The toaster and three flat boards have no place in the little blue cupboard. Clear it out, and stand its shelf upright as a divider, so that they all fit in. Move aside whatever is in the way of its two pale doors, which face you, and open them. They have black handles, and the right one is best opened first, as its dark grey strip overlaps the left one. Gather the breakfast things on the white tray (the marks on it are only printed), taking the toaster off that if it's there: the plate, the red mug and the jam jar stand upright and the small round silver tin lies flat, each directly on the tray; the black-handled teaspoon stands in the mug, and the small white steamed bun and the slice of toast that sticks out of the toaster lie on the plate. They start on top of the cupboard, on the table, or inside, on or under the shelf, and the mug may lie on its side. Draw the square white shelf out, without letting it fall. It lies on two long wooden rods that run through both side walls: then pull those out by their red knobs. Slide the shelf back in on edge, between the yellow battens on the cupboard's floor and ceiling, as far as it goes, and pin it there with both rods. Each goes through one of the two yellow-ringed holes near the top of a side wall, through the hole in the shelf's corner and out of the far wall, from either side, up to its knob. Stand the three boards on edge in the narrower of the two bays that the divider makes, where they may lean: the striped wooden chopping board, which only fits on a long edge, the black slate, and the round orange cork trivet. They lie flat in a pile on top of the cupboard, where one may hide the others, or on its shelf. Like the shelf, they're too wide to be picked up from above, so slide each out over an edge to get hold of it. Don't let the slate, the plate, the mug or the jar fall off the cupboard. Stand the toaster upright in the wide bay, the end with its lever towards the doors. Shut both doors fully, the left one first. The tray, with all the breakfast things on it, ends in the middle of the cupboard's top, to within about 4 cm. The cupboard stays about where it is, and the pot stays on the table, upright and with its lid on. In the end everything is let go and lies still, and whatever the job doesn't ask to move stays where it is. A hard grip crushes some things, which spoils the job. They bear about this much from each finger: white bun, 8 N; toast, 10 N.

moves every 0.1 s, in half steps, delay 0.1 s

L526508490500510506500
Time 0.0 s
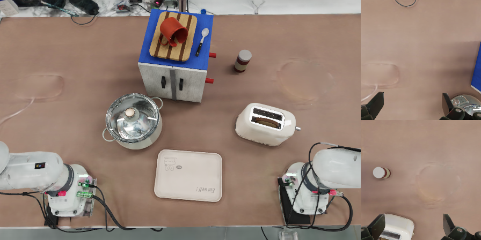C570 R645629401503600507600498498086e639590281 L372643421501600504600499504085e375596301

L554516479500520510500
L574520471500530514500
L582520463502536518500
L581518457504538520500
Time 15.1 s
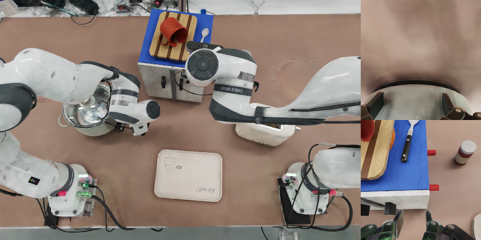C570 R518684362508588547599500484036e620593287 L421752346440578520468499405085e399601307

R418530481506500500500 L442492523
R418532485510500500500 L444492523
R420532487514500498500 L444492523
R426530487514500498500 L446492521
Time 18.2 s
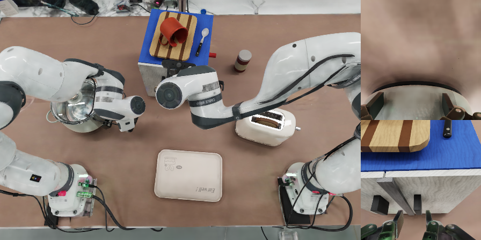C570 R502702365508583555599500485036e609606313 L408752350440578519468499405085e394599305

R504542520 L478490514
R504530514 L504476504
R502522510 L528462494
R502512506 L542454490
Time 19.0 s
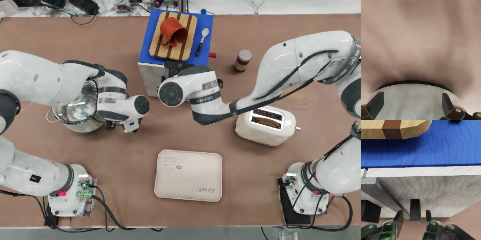C570 R502709369508583555599500485036e607609317 L416746347442579518473502404085e394597299

R502508504 L548438511514470480500
R502506502 L546438515516462474500
L548440517518458468500
R500500500502500500465 L548440519520456466500
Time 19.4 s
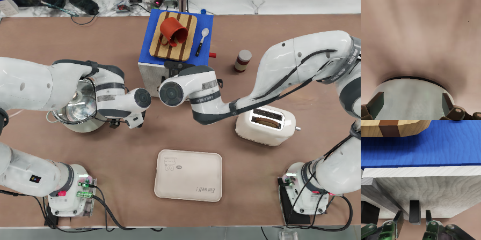C570 R502710370508583555599500485036e607609317 L421739347447584515487510401085e392594290

R500500500502500500465 L546442521522454464500
R504500486500484500465 L548444517522454464500
R508500470498468500479 L550446515522454464500
R510500458496452500485 L554448515522454466460
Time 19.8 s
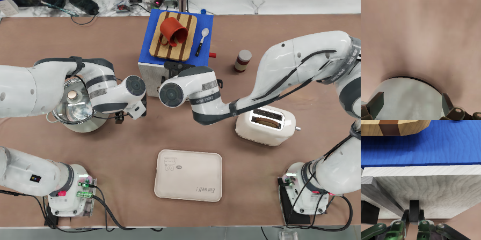C570 R502710370507583556599500488016e609608316 L427732350459590515510520403085e389592282

R517500444496442500485 L560448515520454466460
R523500436496436500485 L570450517520454466460
R527500436496436498490 L580450517520452466466
R531498438496436498490 L592450519522452466481
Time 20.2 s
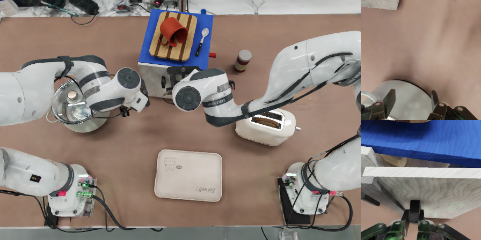C570 R504710364492584553599500514016e615603311 L435726352469594517534527410044e387591276

R535498442496438498490 L602448519520452466491
R539498444496438498490 L610448517520454466500
R541498446496438496490 L612448517520454466500
R545498451496440496490 L608446517520456466500
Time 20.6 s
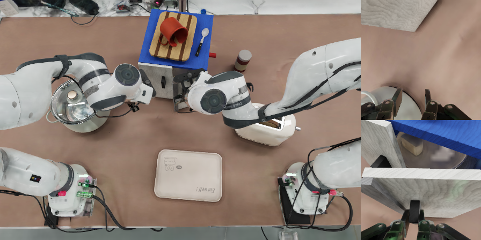C570 R508710357477585547590501543016e621597303 L446720355479595523556531423036e387591273

R547498455498442496490 L604446515518456464500
R542500458498448496490 L598444517518456464500
R538498470504460498490 L572456513512468472500
R534498474508464496490 L570454513514468472500
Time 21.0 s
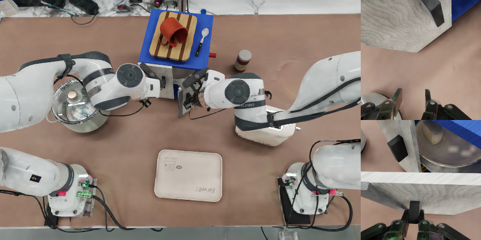C570 R513710352466588534576504565016e623593292 L458715358489595530574528438036e387591272

R530498480510470498490 L552464511510476480500
R532498480510468496490 L558458515512472476500
R532498482508472498490 L546464515510478482500
R534496482506468498490 L556456521514474476500
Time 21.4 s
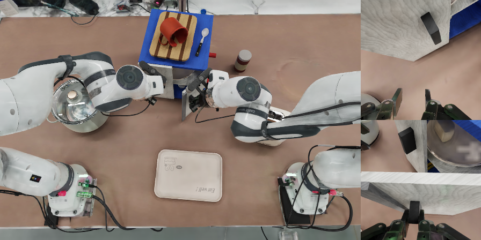C570 R516710350462587531566503575016e622592283 L463712358494594534582523448036e387591271

R532498484506470498490 L544462521512480482500
R536498484506468498490 L554454523516474478500
R534498486506470498490 L544460519512480482500
R542498486506462500490 L554452523516474476500
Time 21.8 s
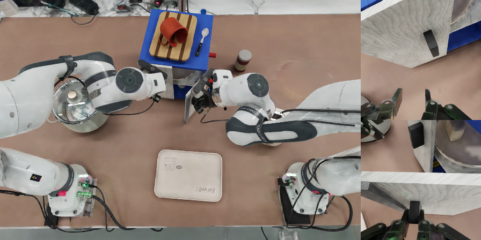C570 R520710349458587525555502584016e624591280 L468709359499592539589519458036e387591270

R550498487506454498490 L560446525518470472500
R558498487504446498490 L568440529522464466500
R562498491504440498490 L572436529524462464500
R564498495502440500490 L574434529524460464500
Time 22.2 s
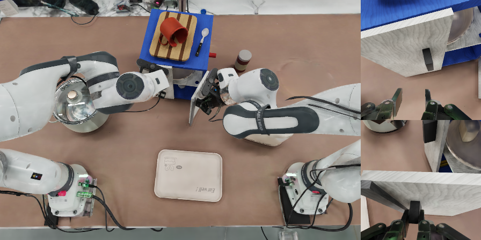C570 R526710347453587516534501594016e628590278 L474705362504588548596510473036e388591269

R562498501502442500490 L558446525518470472500
R560498505502444502490 L542456518510482482500
R558498509502446502490 L528466516504490488500
R556498513502446504490 L522468516504492490500
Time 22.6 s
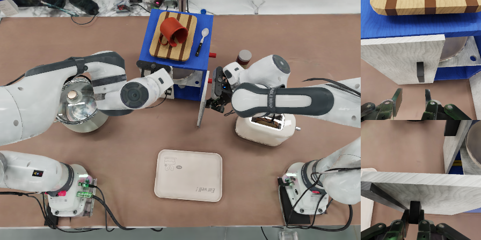C570 R534710348452588502505500600016e632590278 L479702363506584554598504483036e390591268

R554498517500446504490 L522470514504494490500
R550498519500448504490 L524470514504494492500
R538498516500460502490 L520474510502496494500
R530498516500466502490 L514482508
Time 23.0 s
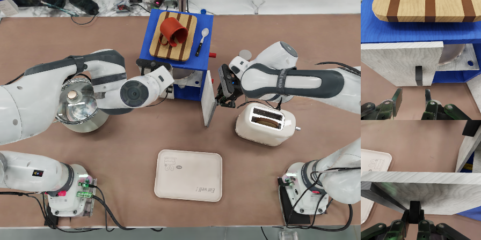C570 R540710350452587490480500598016e634590279 L481699364508583555599501485036e390591268

R528498514500470502490 L506494502
R524498514500472502490
R524498514500472502490 L496506498
R522498514500474502490 L496506498
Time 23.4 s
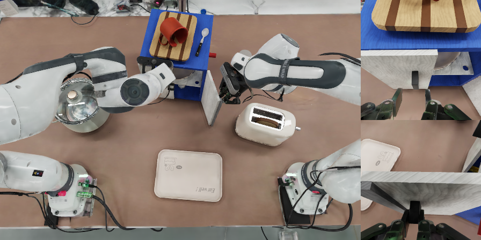C570 R543710352453587484468500595016e633590281 L482697365508583556599500486036e390591268

R518498512500478502490 L498506498
R516498512500480502490 L500504498
R516498512500482502490 L502504498
R514498512500482502490 L502504498
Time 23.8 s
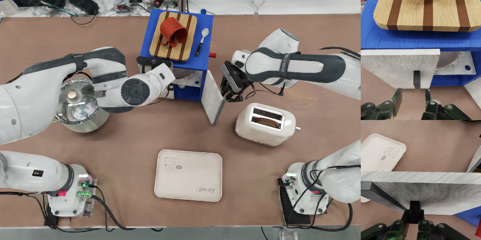C570 R545710353455587480460500592016e633590283 L481697365507583556599501486036e390591268

R514498510500484502490 L502502498
R510498508498488502490 L502502498
R508498506498490502490 L502502498
R506498506498492502525 L502502498
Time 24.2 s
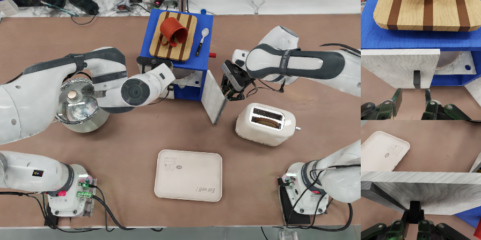C570 R546710354456587478456500590016e632590284 L481697365507583556599501486036e390591268

R506498504500494502525 L502502498
R506498504500494502525 L502502498
R504498502498496500517 L502502498
R502500500498498500506 L502502498
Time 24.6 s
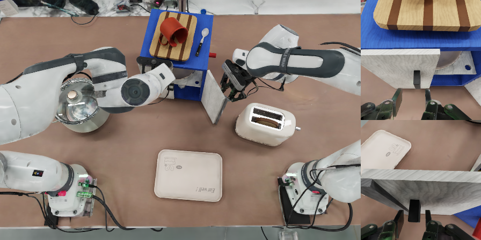C570 R547710354456587477454500589040e632590285 L481697365507583556599501486036e390591268

L502502498
hold
hold
hold
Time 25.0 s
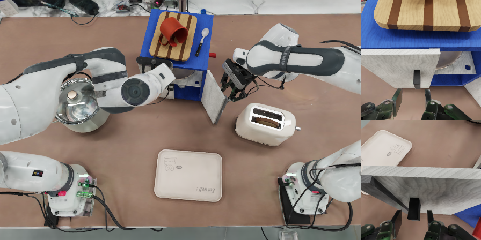C570 R547710355456587476453500588040e632590285 L481697365507583555599500486036e390591268

hold
hold
hold
hold
hold
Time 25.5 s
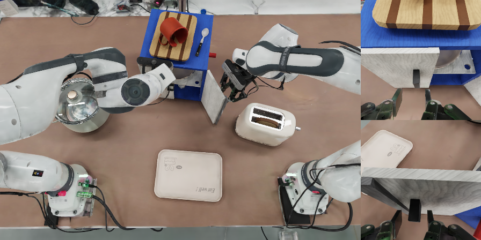C570 R547710354456587476453500588040e632590285 L481698365507583555599500486036e390591268

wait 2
R510470506 L502508508
R520442510 L502518514
R528416514 L504526520
R526424508 L504522522
R536436524500498500500 L506526526
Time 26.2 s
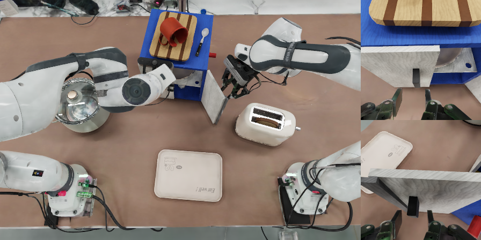C570 R549703357456587476453500588040e633590284 L481700365507584554599501485036e390591271

R546454541500494498500 L508530528
R545470547500494498500 L508528526
R545492563500492498500 L510526522
R541516570500488498500 L510522520
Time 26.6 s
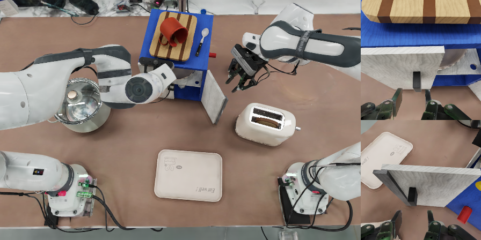C570 R555697363457587477451499587040e635590284 L481705368506584554599502485036e391592277

R539536580500484498500 L510520520
R525536562500486498500 L508512516
R523538566498486498540 L508510514
R527536568500484496540 L506510514
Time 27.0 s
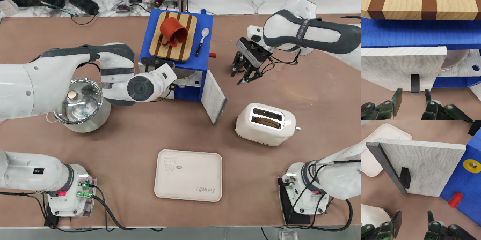C570 R560701373458587475446499584041e632591291 L482707370507584553599501485036e391592283

R533536578500482496540 L506510514506498498500
R525526562500486498534 L504508510
R527528566500486498522 L506506510
R529532568500486498510 L504506510
